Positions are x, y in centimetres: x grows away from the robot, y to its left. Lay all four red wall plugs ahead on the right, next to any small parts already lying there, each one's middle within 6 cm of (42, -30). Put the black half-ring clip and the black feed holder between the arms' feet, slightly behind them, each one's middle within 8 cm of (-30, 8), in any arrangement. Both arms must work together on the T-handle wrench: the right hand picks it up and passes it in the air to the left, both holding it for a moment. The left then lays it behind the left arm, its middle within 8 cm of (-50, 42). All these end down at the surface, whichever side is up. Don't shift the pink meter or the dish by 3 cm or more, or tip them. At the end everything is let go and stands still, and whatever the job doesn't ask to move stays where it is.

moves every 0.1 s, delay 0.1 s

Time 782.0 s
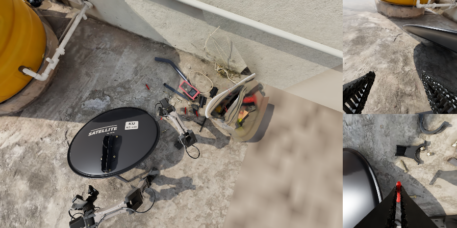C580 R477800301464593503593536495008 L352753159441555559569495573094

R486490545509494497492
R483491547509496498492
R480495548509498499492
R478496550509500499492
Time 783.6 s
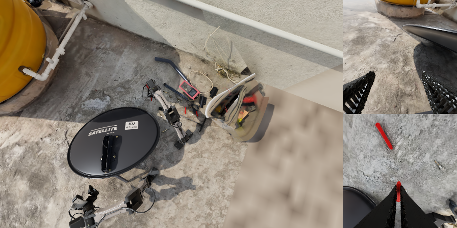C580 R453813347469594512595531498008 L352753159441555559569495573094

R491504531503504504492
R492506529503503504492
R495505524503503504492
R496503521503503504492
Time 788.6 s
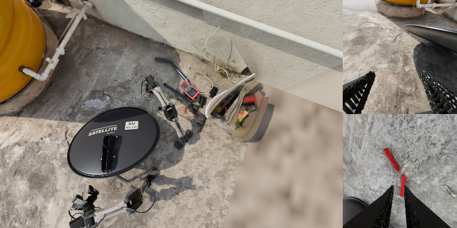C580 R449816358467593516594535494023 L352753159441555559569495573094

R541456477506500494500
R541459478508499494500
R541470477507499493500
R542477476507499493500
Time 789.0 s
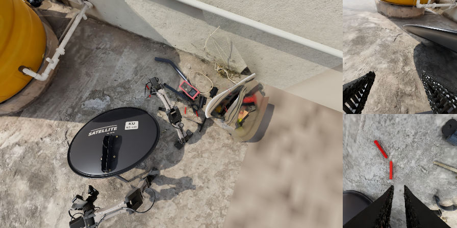C580 R461807350472594518595529493023 L352753159441555559569495573094

R542479478507498494500
R543482478508498494500
R542484479508498494500
R542487478508498494500
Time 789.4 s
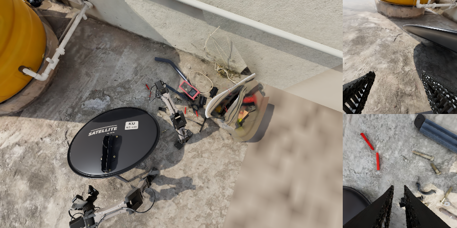C580 R474804342478595520597524493023 L352753159441555559569495573094

R540491478507498494500
R541494477507498494500
R540496477506498494500
R541496478506498494500
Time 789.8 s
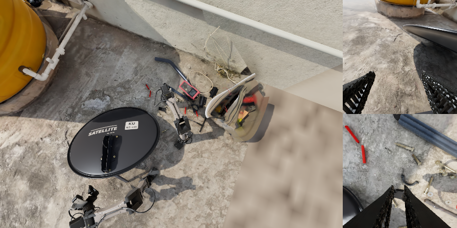C580 R486805334482596523598520493023 L352753159441555559569495573094

R541496479507498495500
R542496479507498495500
R542496478507498494500
R542496478507498494500
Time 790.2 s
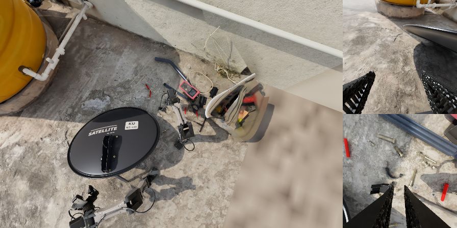C580 R499806327486596525598516492023 L352753159441555559569495573094

R541497477507497494500
R541498476506497494500
R540498476507497493500
R539498474506497493500
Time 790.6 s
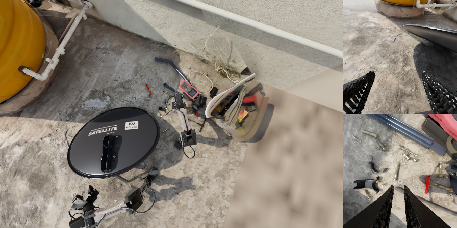C580 R512806320490595530599513491023 L352753159441555559569495573094

R539499473506497492500
R537502472506497492500
R535506471505497491500
R531508473505497492500
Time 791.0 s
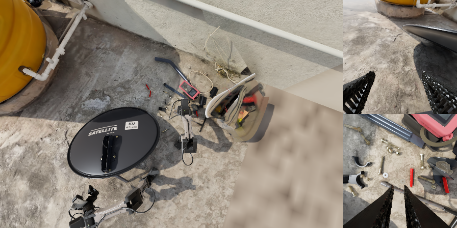C580 R524807312495594534599509490023 L352753159441555559569495573094

R524506480504496493500
R514510492503496494500
R507513501503496495500
R504516504502497496500
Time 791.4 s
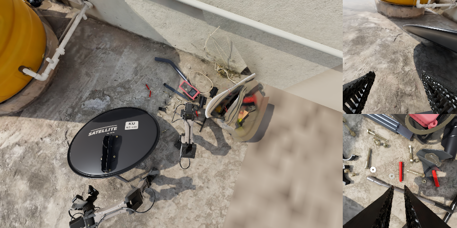C580 R531809306499593536599505490023 L352753159441555559569495573094

R504516504502497497500
R503511503502498497500
R503509503502498498500
R503508502
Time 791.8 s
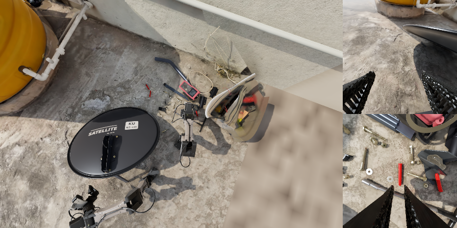C580 R532813308499593537600504492023 L352753159441555559569495573094

R502511501
R502509499
R501509500
R502509500
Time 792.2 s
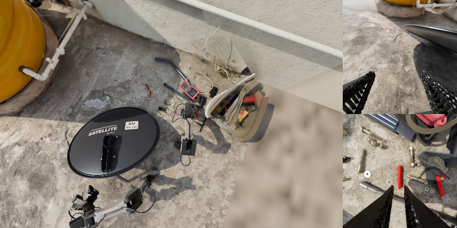C580 R532815309500593538600504492023 L352753159441555559569495573094

R501509499
R501507497
R501504497
R501503496
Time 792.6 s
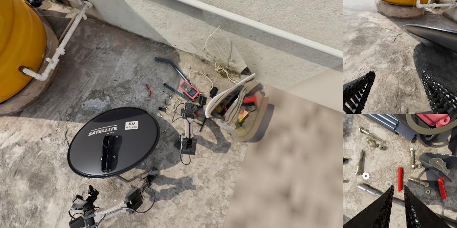C580 R532817310500592538600504492023 L352753159441555559569495573094

R501504495
R501504495
R501504495
R501504495
R501504495
R501503496
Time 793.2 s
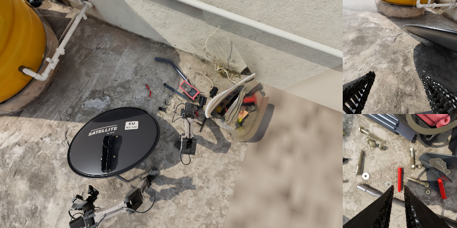C580 R532817310500593538600504492023 L352753159441555559569495573094

R501500498
hold
R501498500
R501498500
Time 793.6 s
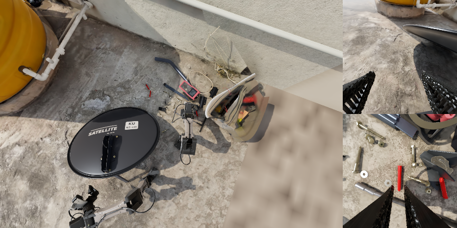C580 R532818309500593537600503493023 L352753159441555559569495573094

R501498500
R501498500
R501498500
R501498500
R501498500
R501498500
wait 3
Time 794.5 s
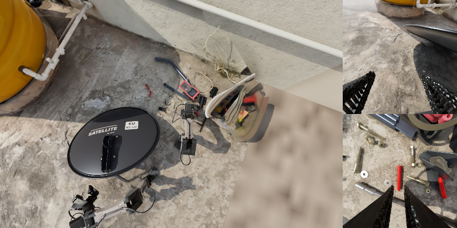C580 R532818309500592538600503493023 L352753159441555559569495573094

hold
R501506500
R501512500500501499500
R501512500
R500512501
R500511503
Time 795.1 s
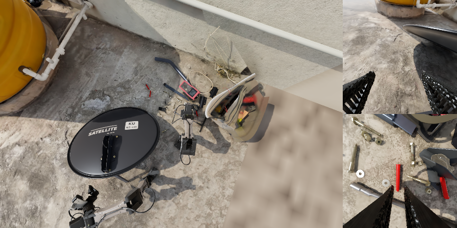C580 R533820308501592539600502493023 L352753159441555559569495573094

R499513502
R499513501
R499511501
R498511502
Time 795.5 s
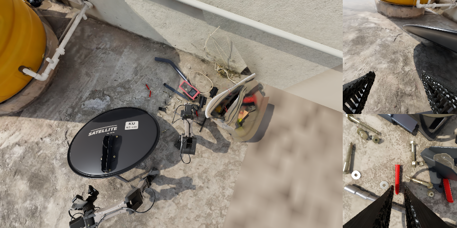C580 R533823309501592539600502493023 L352753159441555559569495573094

R498511502
R498510501
R499507500
R499505500
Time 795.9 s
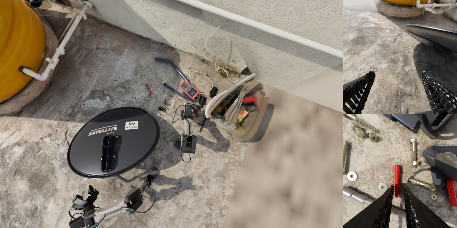C580 R533825309502592539600501493023 L352753159441555559569495573094

R498505500
R498505499
R498505499
R498505499
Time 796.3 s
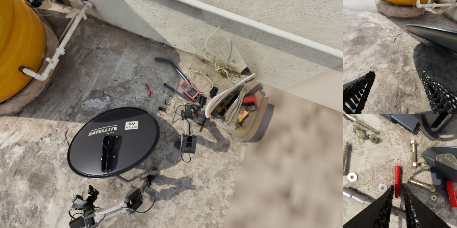C580 R533824309502592540600501493023 L352753159441555559569495573094

R498505499
R498505499
R498505498
R498505499
R498504499
R498504499
R499503499
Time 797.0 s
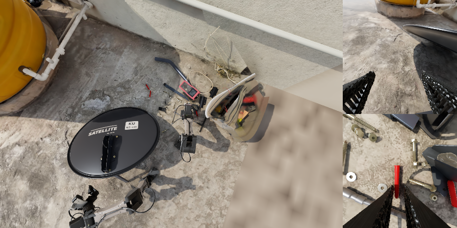C580 R533825309502592539600501493023 L352753159441555559569495573094

R499503499
R499503499
R498503499
R498503499
R499503499
R499503499
R499503499
R498504499
R497506499
R498506499
R498505498
R498504499
R498504498
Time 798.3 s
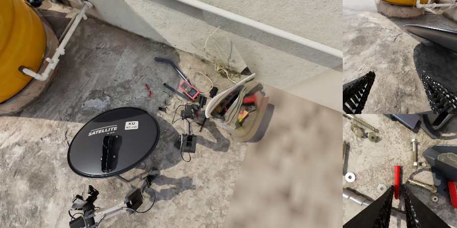C580 R533825309502592539600501493023 L352753159441555559569495573094

R498504498
R498504498
R498504498
R498504498
R498504498
R498504498
R498504497
R498504496
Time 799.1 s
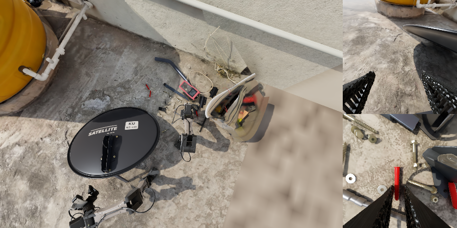C580 R533825310502592540600502492023 L352753159441555559569495573094

R498504496
R498504496497500501476
R498504496497500501476
R499504495497500501492
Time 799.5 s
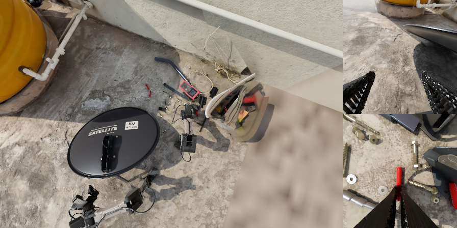C580 R533825310502591540600502492008 L352753159441555559569495573094

R500504495497501501492
R500504495497501501492
R499504495497500501492
R499504495497500501492
R499504495497500501492
R500504495497500501492
R500504495497500501492
R499504495497500501492
R498504495
R498504495497500501492
R499504495497500501492
R500503495
R499503495497500501492
R499503495
R499504495
R499493495497500501492
R499482495497500501492
R494470502498498501492
R489459509499496501492
R478452523502493501492
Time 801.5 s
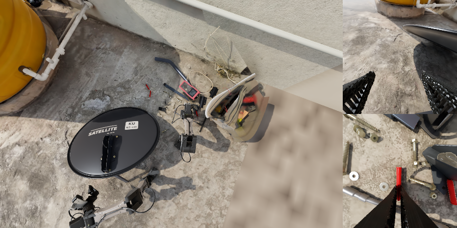C580 R532822310501593537600502493008 L352753159441555559569495573094

R469453528502490501492
R466462526501490501492
R468471522498491500492
R470476518498492500492
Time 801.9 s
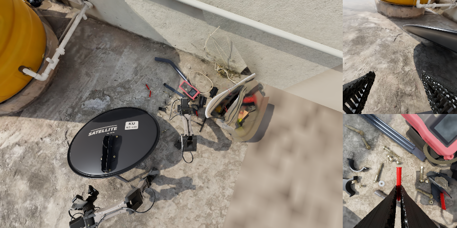C580 R523809320496591542600503505008 L352753159441555559569495573094

R469477521499493500492
R469478523500493500492
R468479524500493500492
R468481525501494501492
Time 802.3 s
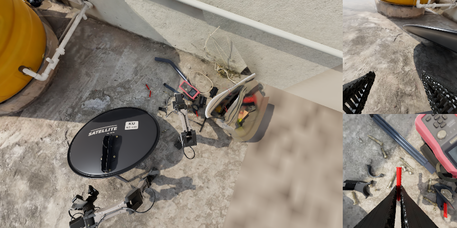C580 R512804328491591540599503515008 L352753159441555559569495573094

R468483526501494501492
R467485527501494501492
R466488528501495500492
R466490528501495500492
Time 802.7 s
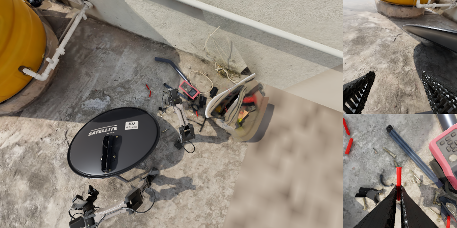C580 R501802337488591540597503523008 L352753159441555559569495573094

R466492528501495500492
R467494527501495500492
R466496527502494501492
R465498526502494501492
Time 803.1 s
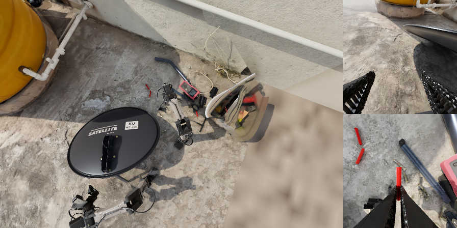C580 R490802346485590540596503529008 L352753159441555559569495573094

R464500526502493501492
R462501527502493501492
R462502526502492501492
R462505525503491501492
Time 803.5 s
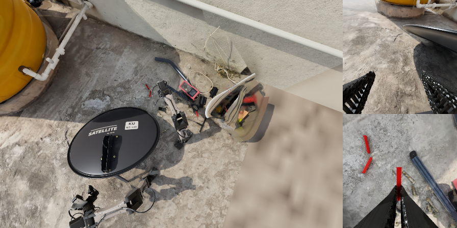C580 R478805354482590540594503535008 L352753159441555559569495573094

R462508523502490501492
R462509523503489501492
R460509524503489501492
R459510523503489501492
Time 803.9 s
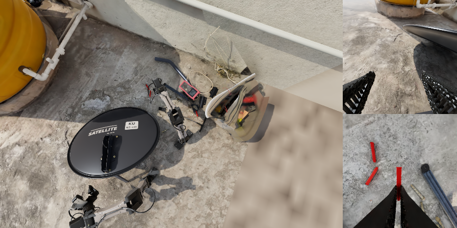C580 R468811361480590539591502542008 L352753159441555559569495573094

R458510523503489502492
R471505515502491502492
R477507512501492501492
R480507511501493501492
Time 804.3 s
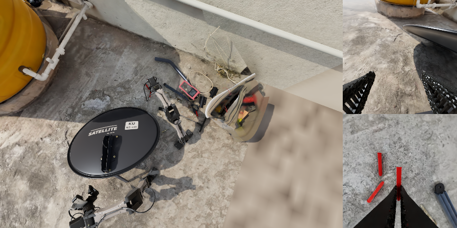C580 R458816368477589539588501548008 L352753159441555559569495573094

R479507512501494502492
R482510508500495502492
R485509506500495502492
R487506507500496502492
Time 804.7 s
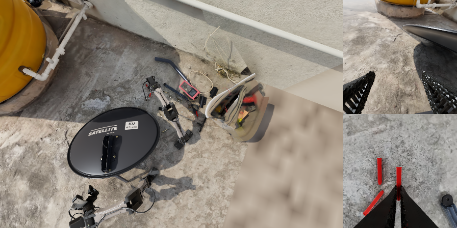C580 R455821371477589539586500550008 L352753159441555559569495573094

R488501506501496502492
R488499506501496503492
R488500505501496502492
R488501506501496502492
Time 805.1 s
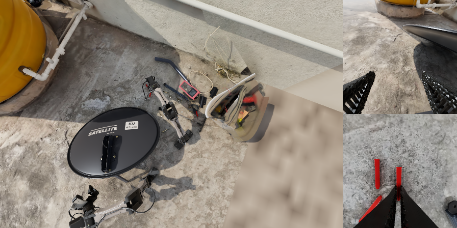C580 R454824372477589539586500550008 L352753159441555559569495573094

R489501505500496502492
R489501504500496502492
R489501504500496502492
R490500502500496502492
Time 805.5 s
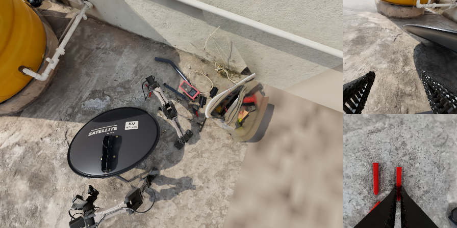C580 R453825374477589540586500551008 L352753159441555559569495573094

R491499500500496502492
R492499499500496502492
R492499499500496502492
R492499499499496502492
R492499499500496502492
R492499499499496502492
R492499499499496502492
R492499499500496502492
R492499499500496502492
R492499499499496502492
R492499499499496502492
R492499499500496502492
R492499499500496502518
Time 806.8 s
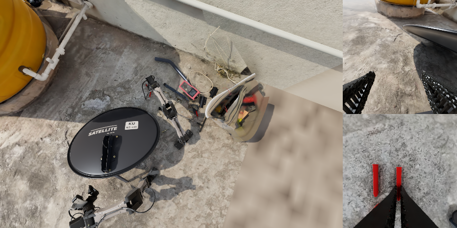C580 R452825375476589540586500551008 L352753159441555559569495573094

R492499499499496502518
R492499499499496502514
R492499499499496502500
R492499499499496502500
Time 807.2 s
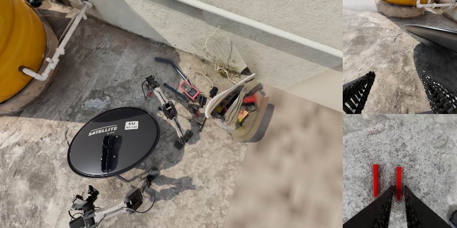C580 R452825375476589540586500551025 L352753159441555559569495573094

R492499499499496502500
R494488498499497501500
R496477497
R500470495
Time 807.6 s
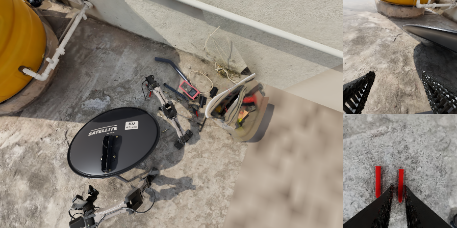C580 R451824375474588539585501553025 L352753159441555559569495573094

R505470491
R517471478499501498500
R526460470500502498500
R530450468503503498500
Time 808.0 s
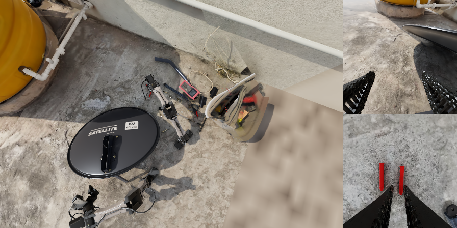C580 R453822371476591535585501553025 L352753159441555559569495573094

R529440475507503500500
R529445478508503500500
R531454478507504499500
R532460478507504498500
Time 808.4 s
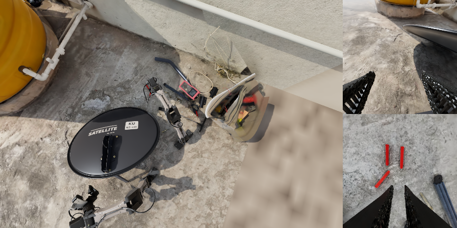C580 R460810359477591534585501553025 L352753159441555559569495573094

R534462478507505497500
R536462478508505497500
R537463477508505497500
R538468474507506497500
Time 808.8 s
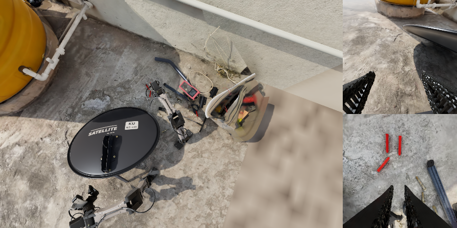C580 R468803350480592535585499552025 L352753159441555559569495573094

R538472473507506496500
R539476471506506496500
R539480469506506496500
R539483468506506496500
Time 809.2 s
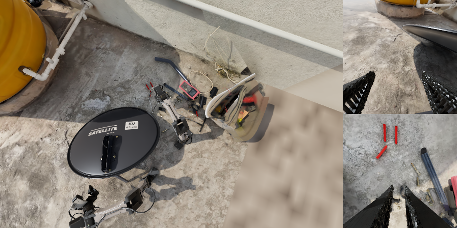C580 R476798339483591537586496550025 L352753159441555559569495573094

R538488467506506496500
R537492467506506496500
R537495467506506496500
R535498468507506497500
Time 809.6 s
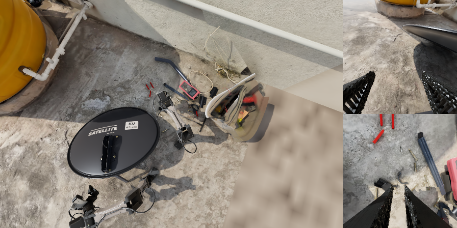C580 R485797327486592537587493549025 L352753159441555559569495573094

R534499469508506497500
R532501470508506497500
R531503473508506498500
R531506473508506498500
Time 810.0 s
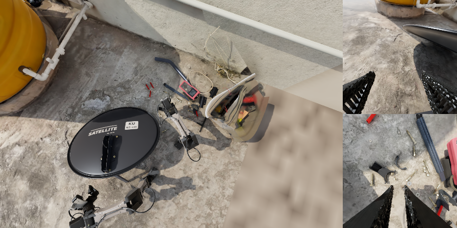C580 R494800314490592538587490548025 L352753159441555559569495573094

R531508473508506498500
R534508475507507497500
R537508478507507497500
R540509480507508496500
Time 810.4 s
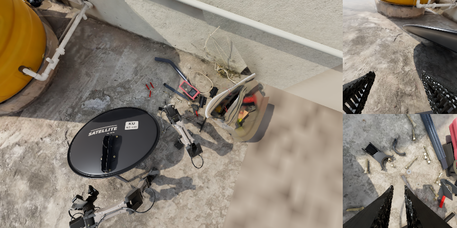C580 R502804303492591540588488546025 L352753159441555559569495573094

R545509483506508495500
R548507486504507493500
R551507488503506492500
R551506491501504492500
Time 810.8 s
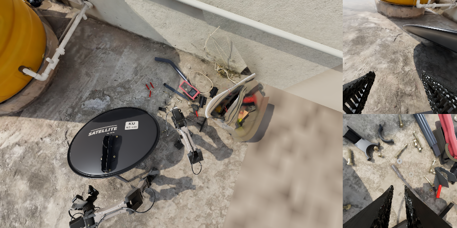C580 R515806299497589545591484537025 L352753159441555559569495573094

R550506493500503493500
R546504497499501494500
R542503498499499495500
R540501500500498496500
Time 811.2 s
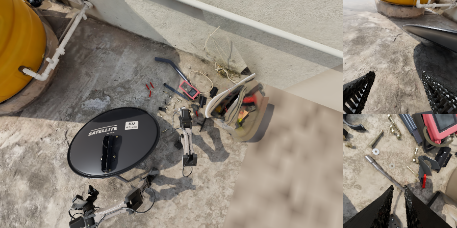C580 R532807298508590544593478528025 L352753159441555559569495573094

R540500501501498496500
R541497503503498496500
R541496504505497496500
R541495505506497495500
